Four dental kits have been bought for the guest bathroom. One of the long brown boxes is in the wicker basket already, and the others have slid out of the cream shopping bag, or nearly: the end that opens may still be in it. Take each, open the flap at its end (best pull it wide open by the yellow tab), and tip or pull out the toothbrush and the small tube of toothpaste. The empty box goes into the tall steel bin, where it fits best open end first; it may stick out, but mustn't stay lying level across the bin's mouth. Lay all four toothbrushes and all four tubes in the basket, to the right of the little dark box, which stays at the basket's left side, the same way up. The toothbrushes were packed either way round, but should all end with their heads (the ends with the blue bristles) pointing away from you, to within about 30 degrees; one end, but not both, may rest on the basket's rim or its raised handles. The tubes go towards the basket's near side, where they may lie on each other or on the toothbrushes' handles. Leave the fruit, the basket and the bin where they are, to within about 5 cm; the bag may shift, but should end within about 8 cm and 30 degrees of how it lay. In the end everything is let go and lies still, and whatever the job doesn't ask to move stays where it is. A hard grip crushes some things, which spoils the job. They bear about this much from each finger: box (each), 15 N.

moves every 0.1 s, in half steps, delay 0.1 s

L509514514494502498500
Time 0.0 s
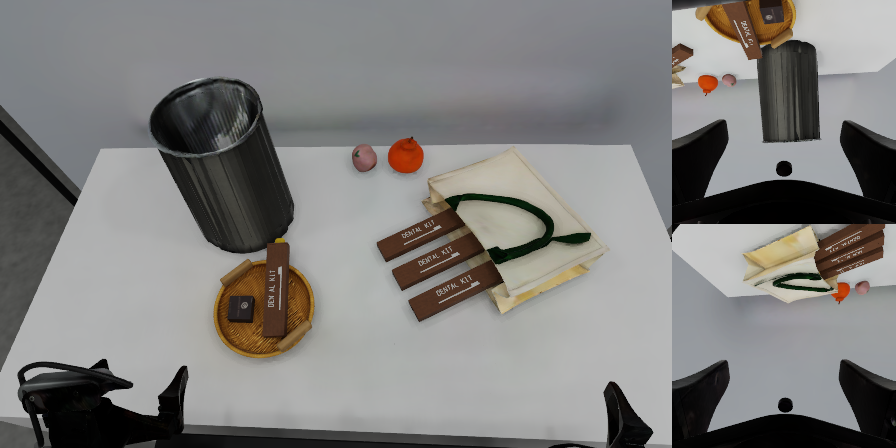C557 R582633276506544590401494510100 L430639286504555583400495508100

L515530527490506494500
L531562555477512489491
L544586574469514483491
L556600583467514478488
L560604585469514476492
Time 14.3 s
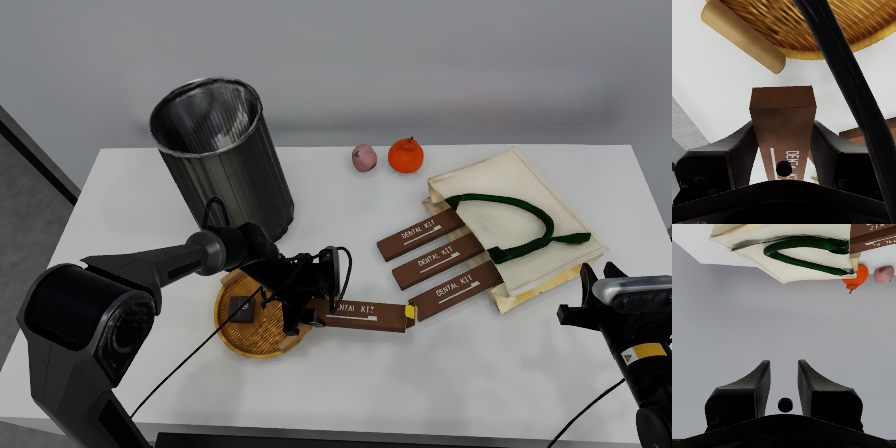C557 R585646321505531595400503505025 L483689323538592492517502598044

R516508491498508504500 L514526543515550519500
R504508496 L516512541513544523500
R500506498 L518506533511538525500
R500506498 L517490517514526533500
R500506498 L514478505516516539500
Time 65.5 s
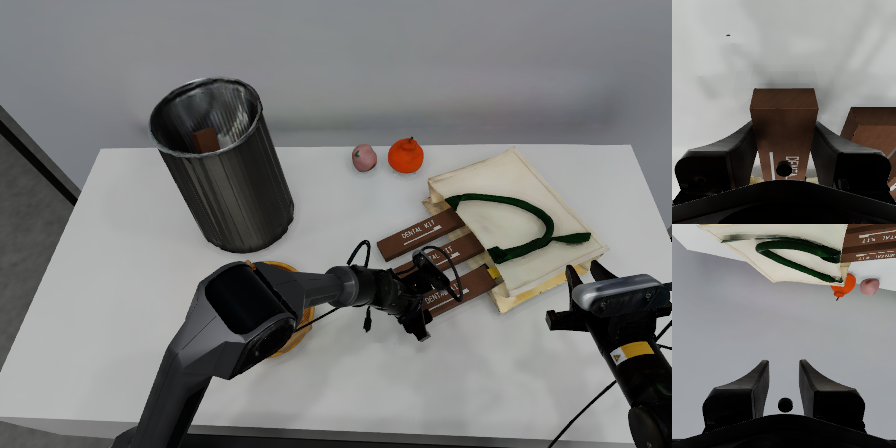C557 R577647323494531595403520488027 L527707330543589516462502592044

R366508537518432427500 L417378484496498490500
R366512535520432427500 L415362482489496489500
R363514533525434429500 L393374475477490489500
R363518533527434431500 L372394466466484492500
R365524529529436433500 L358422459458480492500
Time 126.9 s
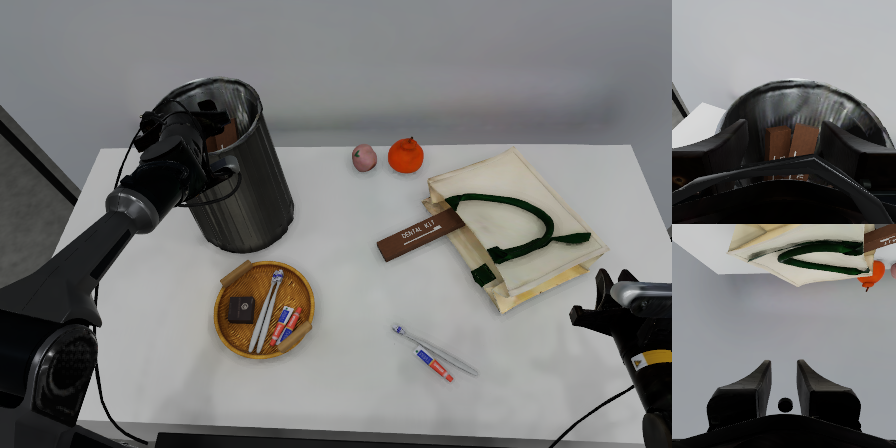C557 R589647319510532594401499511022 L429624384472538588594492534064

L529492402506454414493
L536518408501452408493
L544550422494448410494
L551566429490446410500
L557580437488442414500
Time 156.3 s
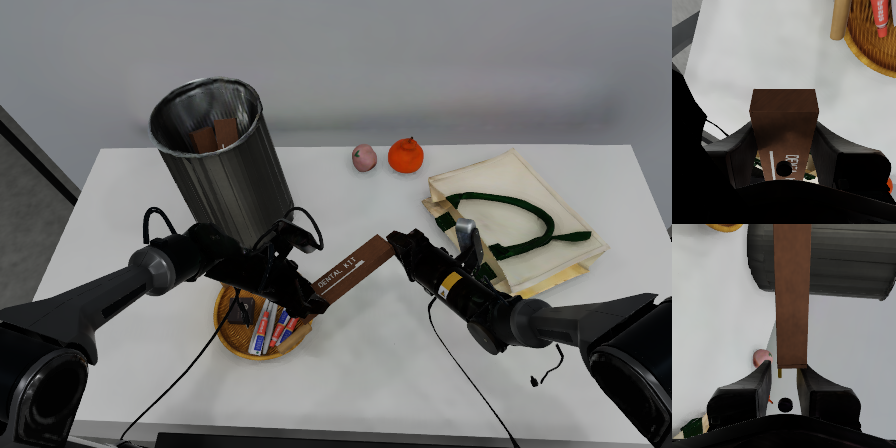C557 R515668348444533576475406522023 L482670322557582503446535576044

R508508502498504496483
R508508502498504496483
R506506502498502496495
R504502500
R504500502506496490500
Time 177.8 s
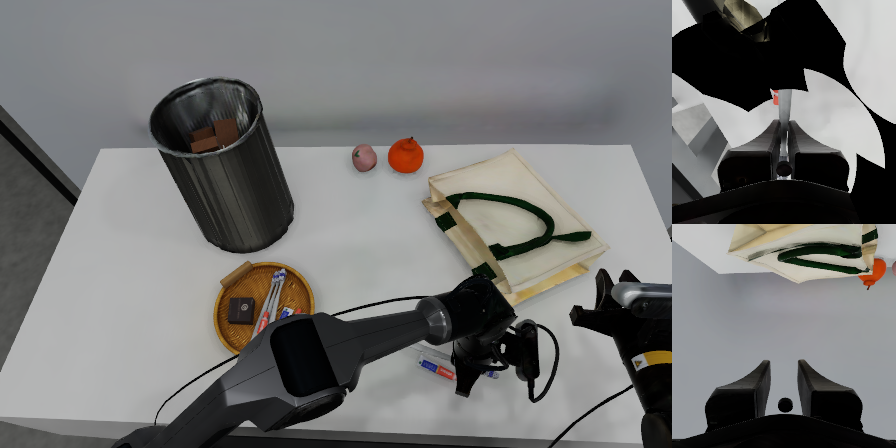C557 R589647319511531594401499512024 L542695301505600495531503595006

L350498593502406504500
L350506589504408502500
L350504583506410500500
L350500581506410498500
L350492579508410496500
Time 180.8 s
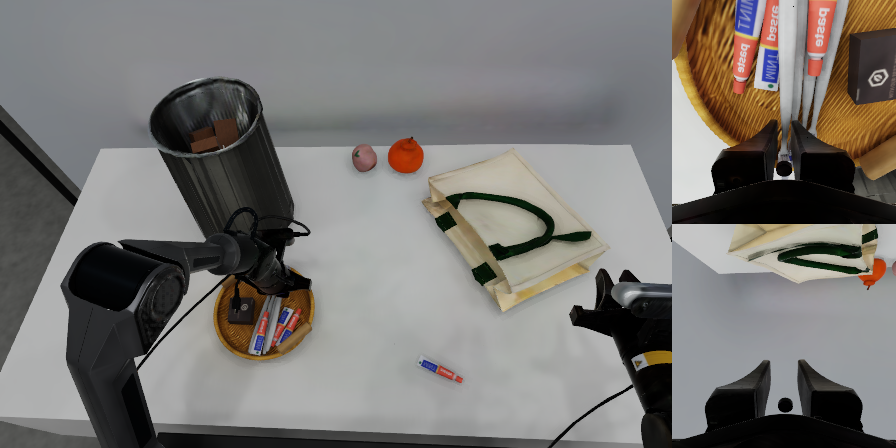C557 R589647319511531594401499512024 L459705342503598517402500518014

L500464500
L514442491498512502500
L529422489498522502500
L567436475496550504504
L600454463496572506500
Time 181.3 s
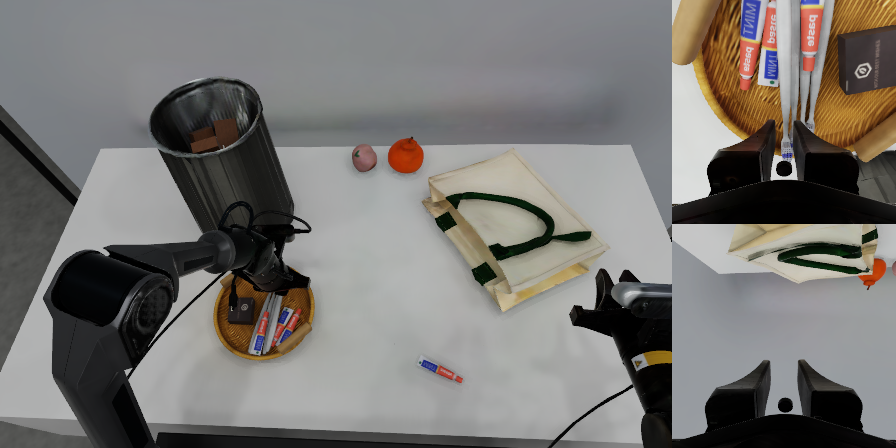C557 R589647319511531594401499512024 L461699340502599515403498525016

L622474452494588508507
L628482448494594510505
L629488444494598510506
L627494438493598510500
L625492436493598510506
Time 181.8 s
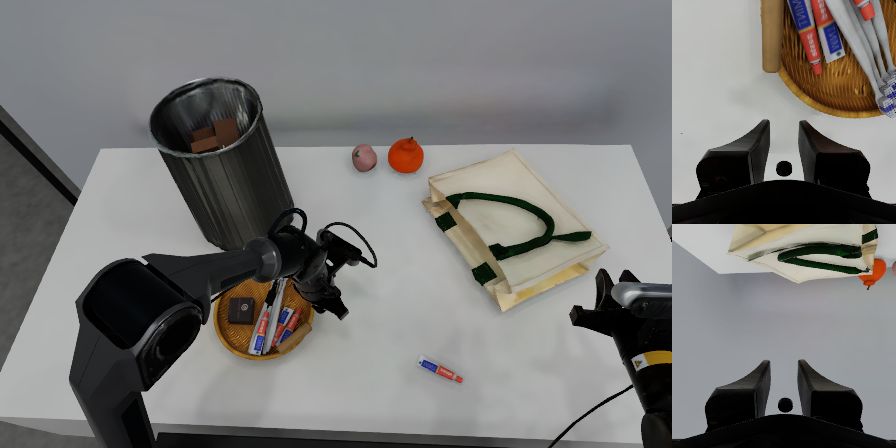C557 R589647319511531594401499512024 L484695330503600509436495577026

L625488434492598508500
L623488430492598508506
L621488428492598506500
L617494428494596506506
L613500428494596506500
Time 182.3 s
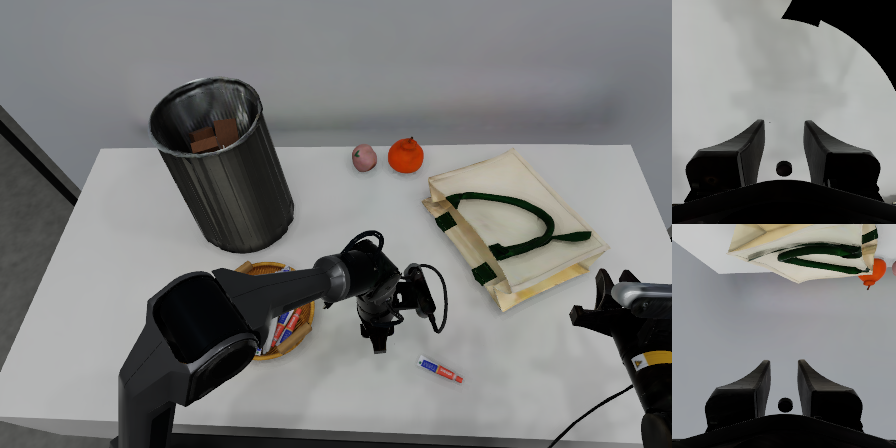C557 R589647319511531594401499512024 L509695318501600503501497600035

L589504442496576504500
L566508453496558504500
L537502472496532502500
L519498485498516500500
L511492489498506500500
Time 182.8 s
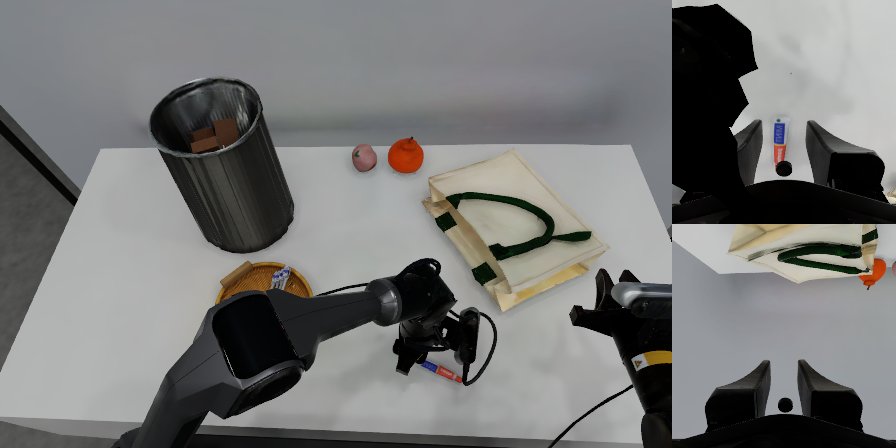C557 R589647319511531594401499512024 L523697309499600502543499590038

L510492492
L510492492
L510492492
L508492492
L504496494
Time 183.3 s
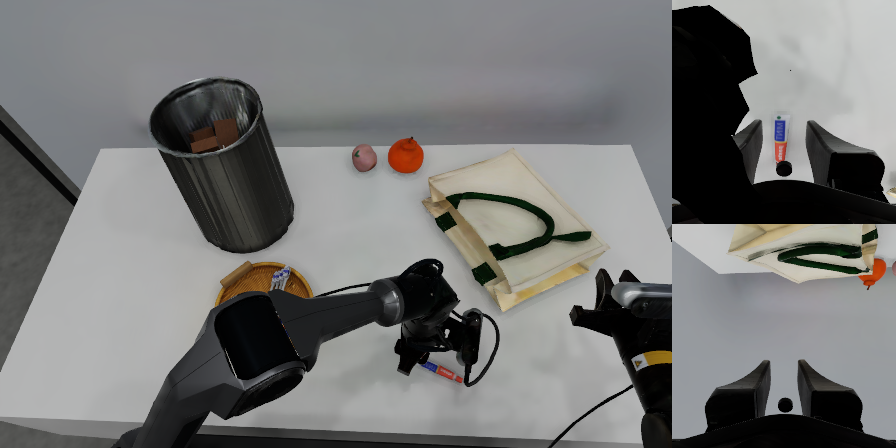C557 R589647319511531594401499512024 L524697308499600501544499590038

L502498496
hold
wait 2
L512508493
L525516487
L549534474
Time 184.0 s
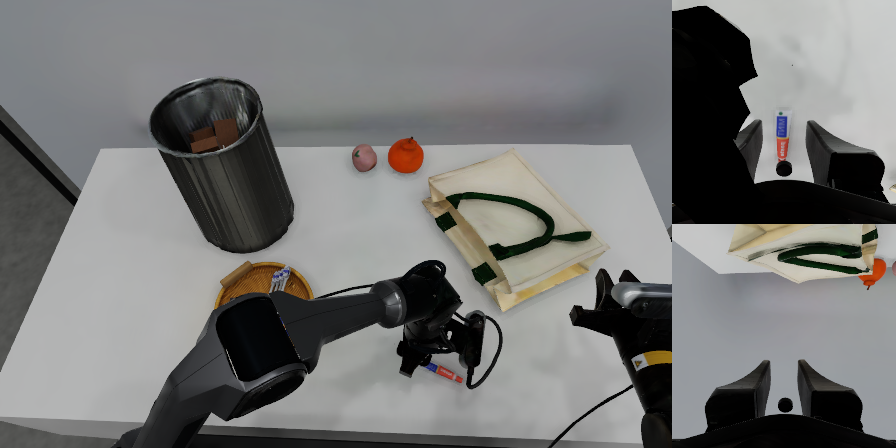C557 R589647319511531594401499512024 L525697307499600501545500589038

L564550465
L558560467
L543566474
L521558487
L510550498
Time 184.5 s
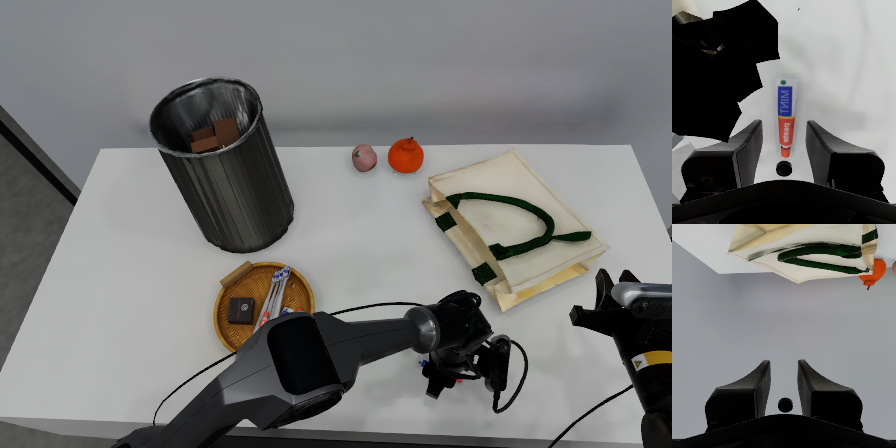C557 R589647319511531594401499512024 L535708301497600500546501589038

L508528504
L508512504
L506502504
L506500504
L506500504
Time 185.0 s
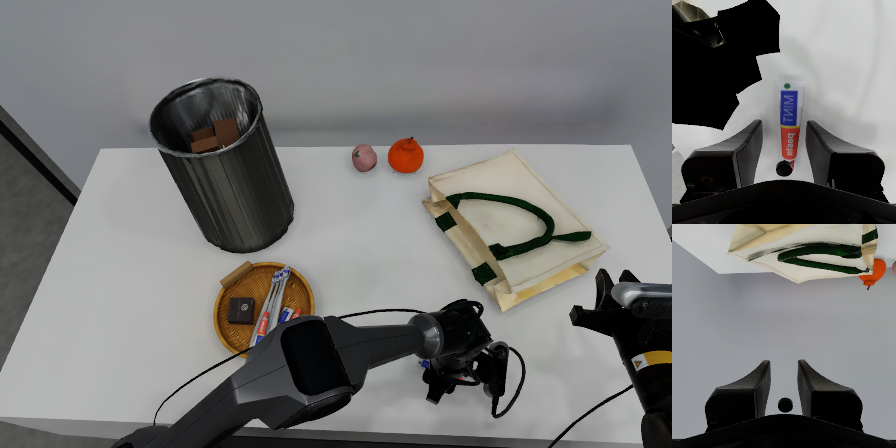C557 R589647319511531594401499512024 L535713300497600500546502589038

L506500504
L504500504500498496471
L502500502500498498471
L500502502500498498485
L496500502500500500495
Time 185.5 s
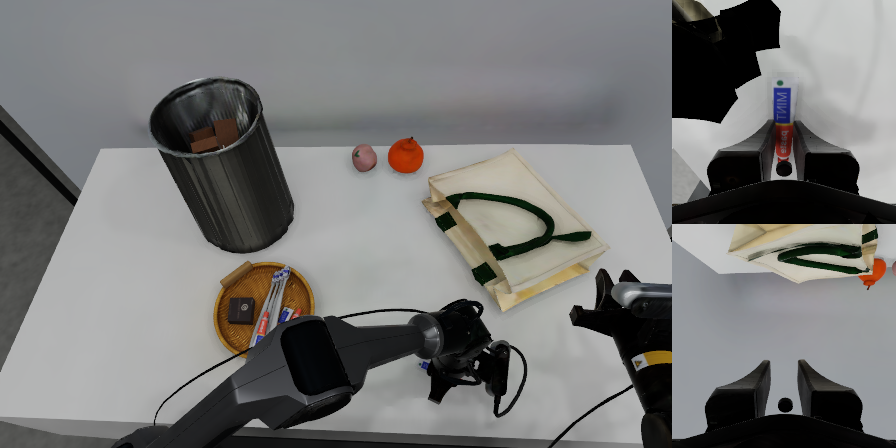C557 R589647319511531594401499512024 L536713301499600500545500589015

L496502502500500500495
L494502500500500502495
L494502500500500502504
L496502500
L496500500
L496500500
L496502500
hold
L498482500
L496466500
L490432502500494500500
L484402507500488498500
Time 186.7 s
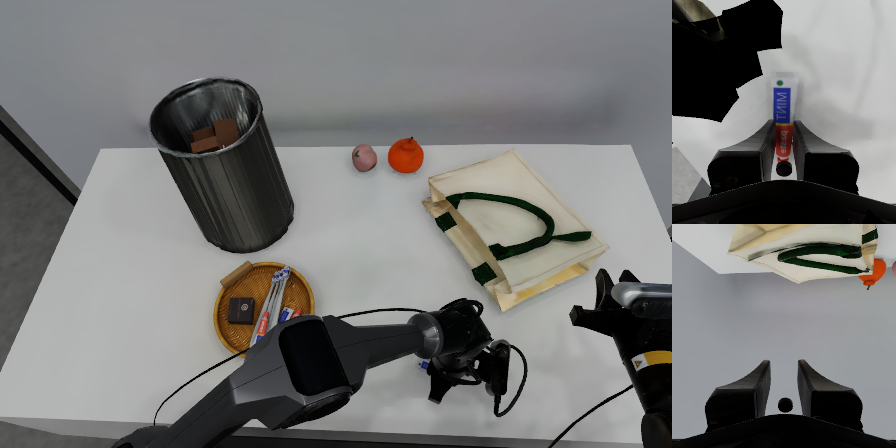C557 R589647319511531594401499512024 L536710300498600500544500590015

L447396519498460498500
L409404530498436498500
L376444542496414502500
L364476547496406504500
L362500549496402502500
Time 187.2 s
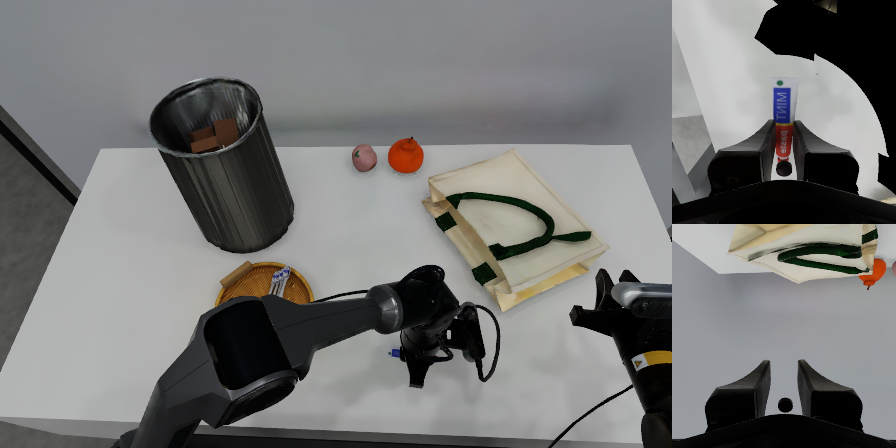C557 R589647319511531594401499512024 L519694305496600498509502600015

L362510553500402500500
L360506553504404498500
L360502553506404498500
L360496551508404496500
L360492549510404494500
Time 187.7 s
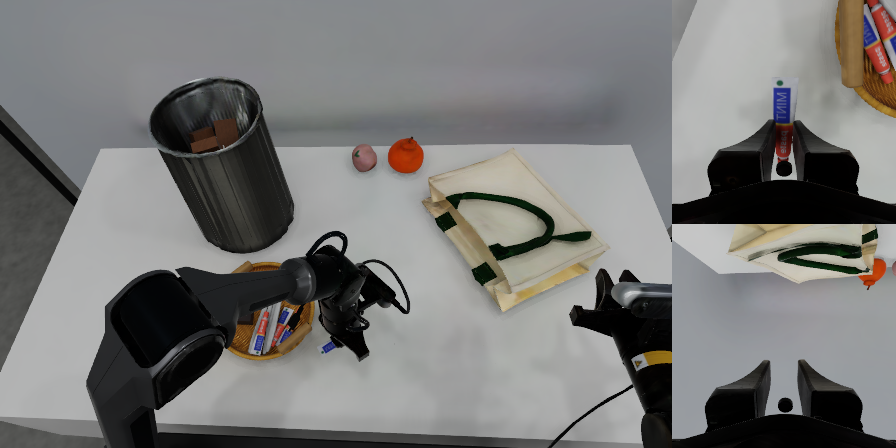C557 R589647319511531594401499512024 L488695314496600494442503581015

L360492547510404496500
L360494547510406498500
L394514539508428500500
L427532532506450500500
L467546522504476500500
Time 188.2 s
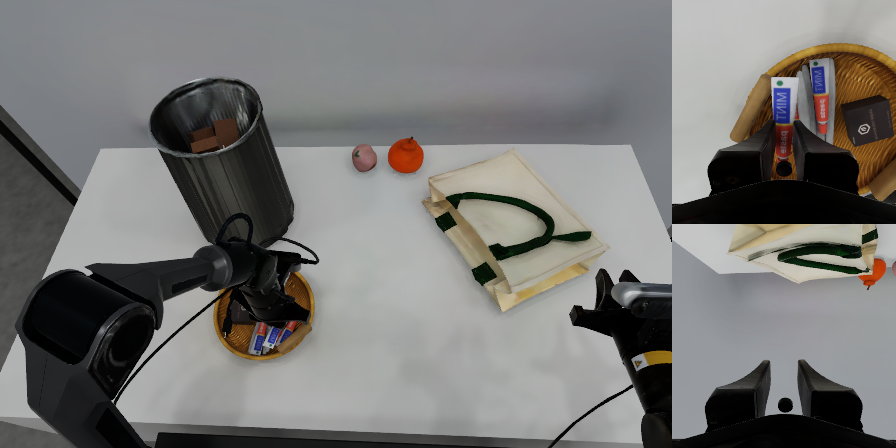C557 R589647319511531594401499512024 L459696321499600497405500530015

L489556513502492500500
L498548506
L500536506
L500520506
L500512506
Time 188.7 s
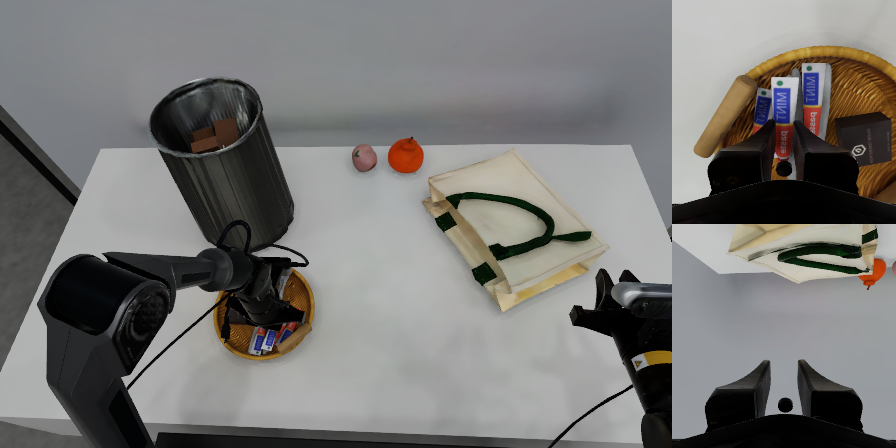C557 R589647319511531594401499512024 L457704323500600497403500523015

L500506504
L500506504
L500504504
L500504504
L500504504
L500502504
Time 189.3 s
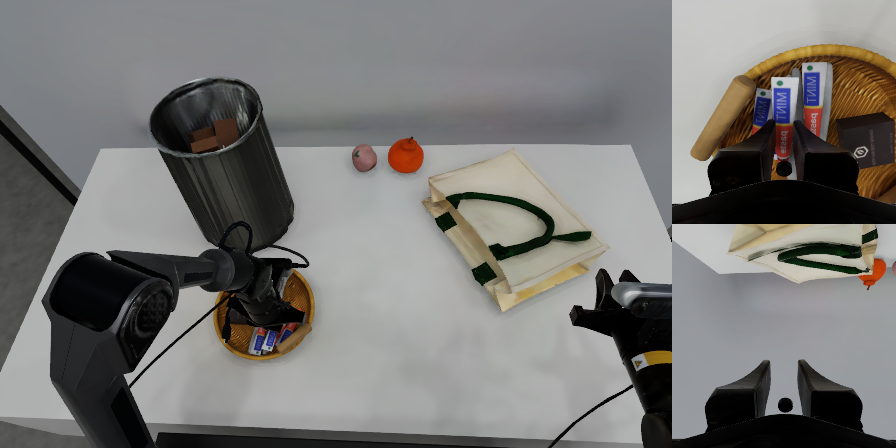C557 R589647319511531594401499512024 L457705323499600498403500524015

hold
hold
hold
L500500502500498500514
L500498502500498500511
L500480502502500500505
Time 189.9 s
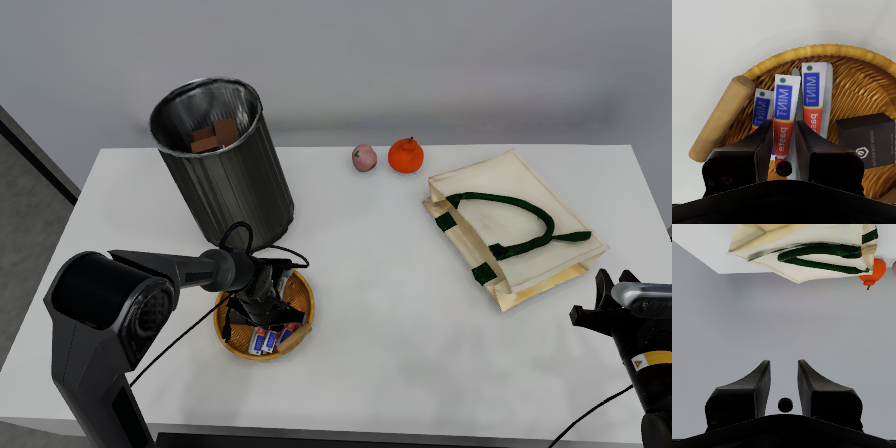C557 R589647319511531594401499512024 L457706323499600498403500523023

L500462502
L490424498504496498500
L480392495508492498500
L439386483518480495508
L404394467526468493508
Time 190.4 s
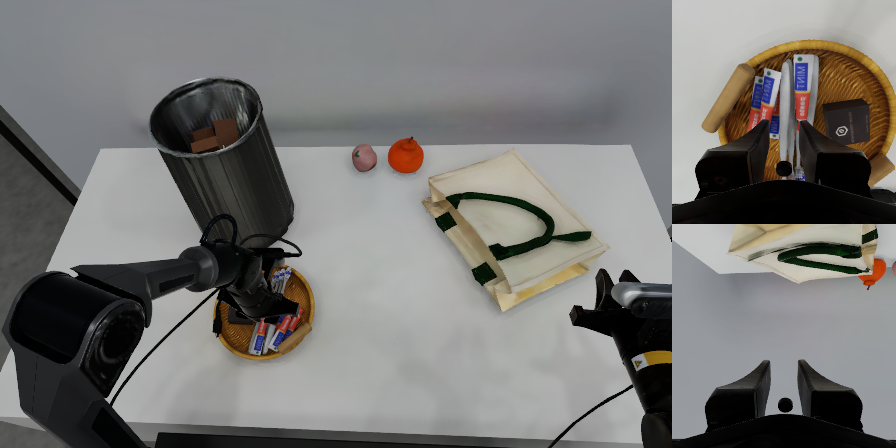C557 R589647319511531594401499512024 L454694324501600503402500520028

L371414450532458494511
L361426445536454496508
L363428447540456502510
L371422450542458506507
L400438461535468510506
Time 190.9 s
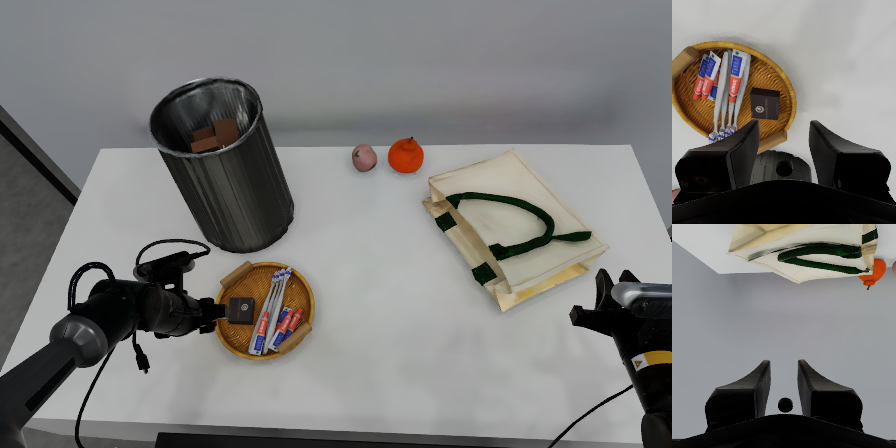C557 R589647319511531594401499512024 L427675315499596527401502488045

L426456470525478511500
L461480480512488505500
L483492487504496504500
L498498492
L502500494
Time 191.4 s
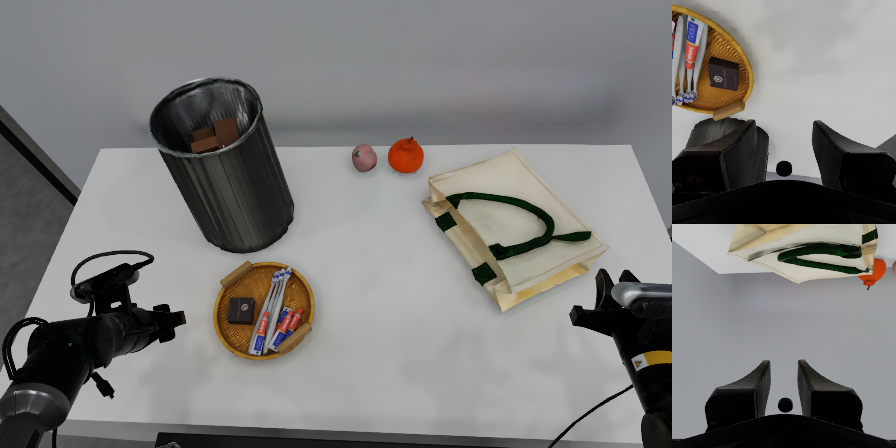C557 R589647319511531594401499512024 L415668311489591540403500475049

L502500494
L502500494
L502500496
L502500496
hold
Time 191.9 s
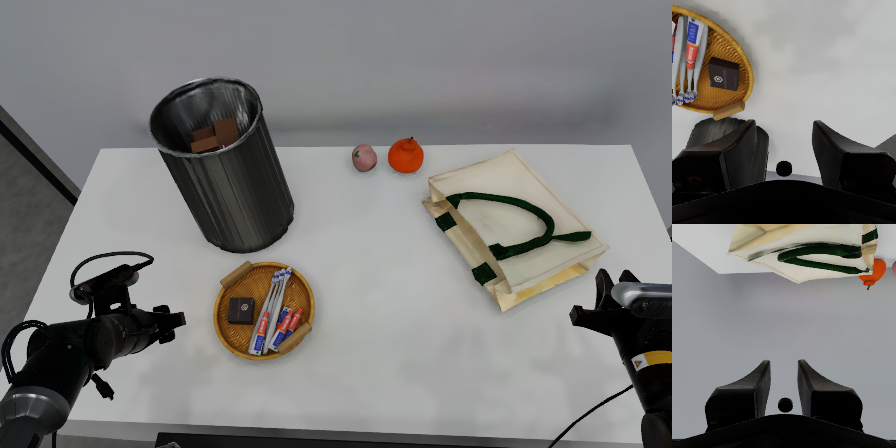C557 R589647319511531594401499512024 L415667310489591540403500474049

hold
hold
hold
hold
hold
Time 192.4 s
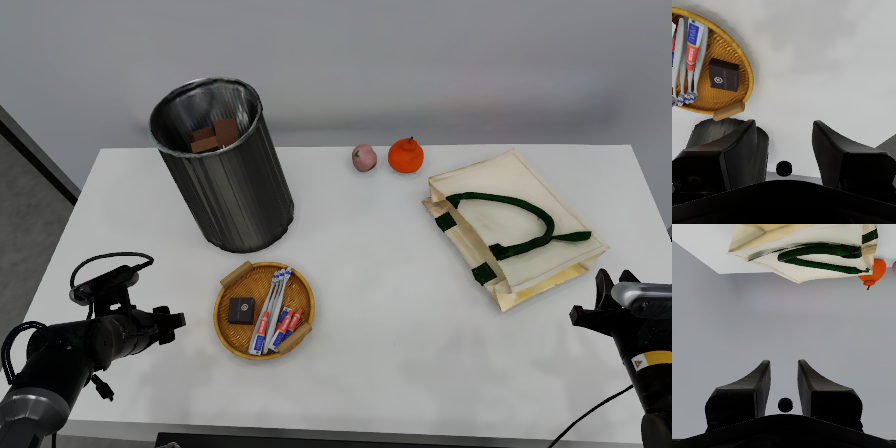C557 R589647319511531594401499512024 L415667310489591540403500474049

hold
hold
hold
hold
hold
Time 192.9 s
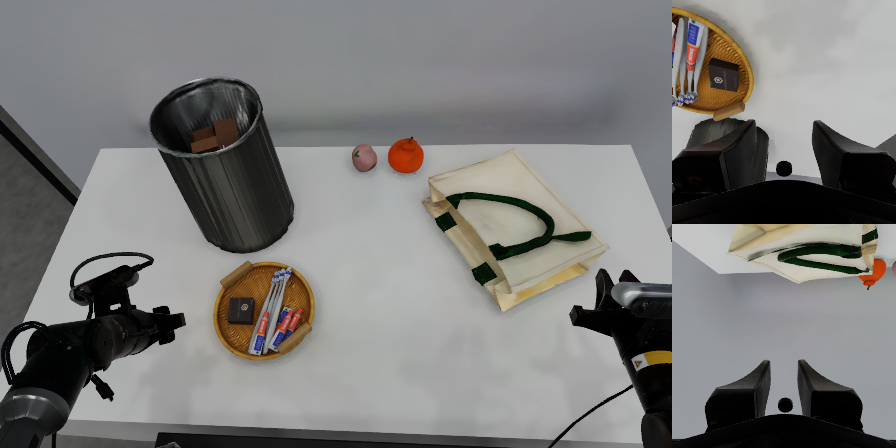C557 R589647319511531594401499512024 L415667310489591540403500474049

hold
hold
hold
hold
hold
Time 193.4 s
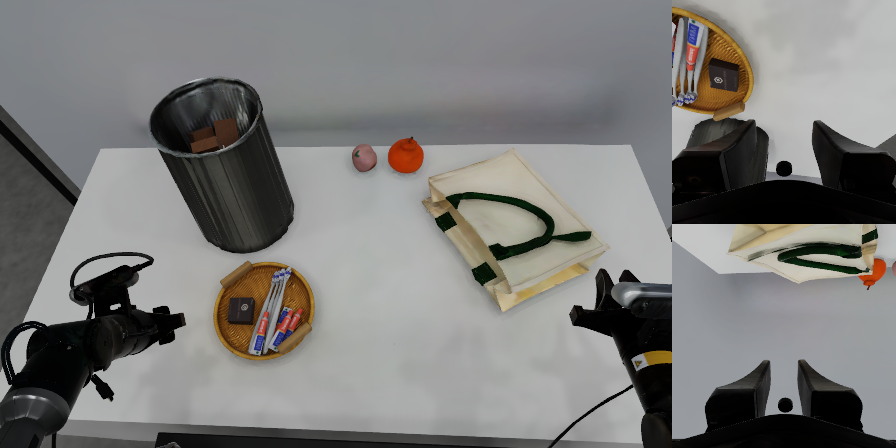C557 R589647319511531594401499512024 L415667310489591540403500474049

done
